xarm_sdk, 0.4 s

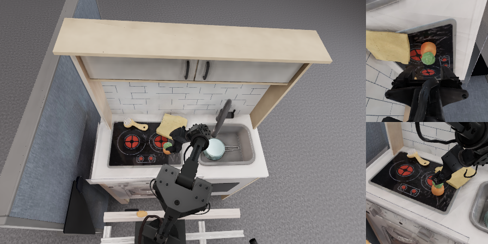R 296 -30 83, 14 55 -82, -97 24 -1, 53. Camera 1 0 764, 48 -9 -87, -2 -100 9
arm.set_servo_cartesian([295.8, -30.2, 82.8, -179.4, 34.7, -103.3])
arm.set_gripper_position(809)

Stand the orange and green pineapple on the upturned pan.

arm.set_servo_cartesian([295.2, -22.2, 57.6, -181.0, 34.8, -104.0])
arm.set_gripper_position(822)
